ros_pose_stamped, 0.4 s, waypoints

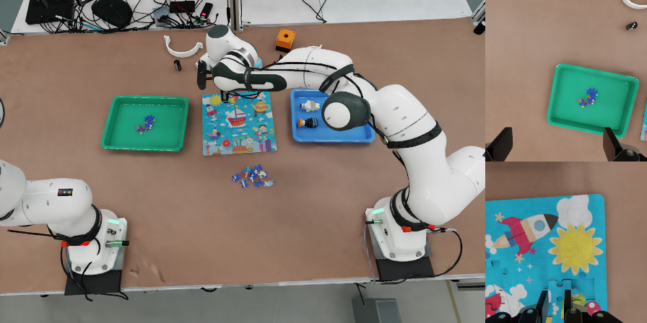R 531 63 42, 0 0 -100, 100 -2 0, 20. L 530 491 506, 0 4 -100, 10 -99 -4, 90. Camera -233 9 1076, 41 0 -91, -4 -100 -1
right_pose: {position: {x: 0.5306, y: 0.0629, z: 0.0425}, orientation: {x: -0.714, y: -0.701, z: 0.001, w: 0.001}}
right_gripper: {position: 0.0198}
left_pose: {position: {x: 0.5301, y: 0.4914, z: 0.5058}, orientation: {x: -0.998, y: -0.051, z: -0.003, w: 0.019}}
left_gripper: {position: 0.0896}

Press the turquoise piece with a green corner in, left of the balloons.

right_pose: {position: {x: 0.5318, y: 0.0604, z: 0.0233}, orientation: {x: -0.714, y: -0.700, z: 0.002, w: 0.002}}
right_gripper: {position: 0.0056}
